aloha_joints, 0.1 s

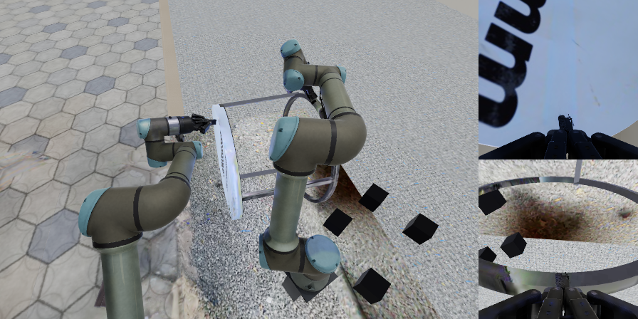R joints 50 -69 75 -107 -120 65, 524 -684 617, -20 -47 -86, 95 -30 -5, 1. L joints 62 -43 70 -171 -150 30, 682 -229 589, -4 -95 -30, 100 -3 -5, 1. Camera -69 118 1321, 53 -34 -77, -54 -84 0
[1.076, -0.747, 1.222, -2.986, -2.612, 0.523, 0.01, 0.878, -1.202, 1.316, -1.863, -2.091, 1.139, 0.01]

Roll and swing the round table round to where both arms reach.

[1.077, -0.746, 1.226, -2.986, -2.612, 0.525, 0.00, 0.879, -1.204, 1.315, -1.859, -2.089, 1.140, 0.00]
